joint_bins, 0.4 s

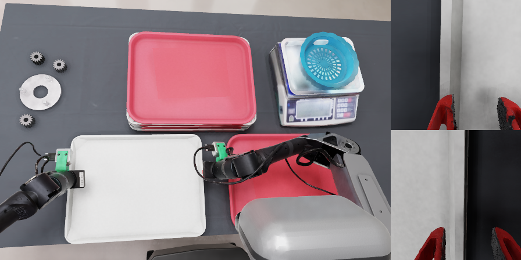R joints 14 165 -57 -37 -85 108, 296 33 70, 8 26 -96, -2 -96 -26, 24. L joints -10 94 -55 35 53 -50, 309 466 63, 28 -4 -96, -2 -100 3, 24. Camera 183 206 1010, 27 -14 -95, -7 -99 13

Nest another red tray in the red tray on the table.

137 124 124 136 131 124 66 120 136 122 118 131 131 64
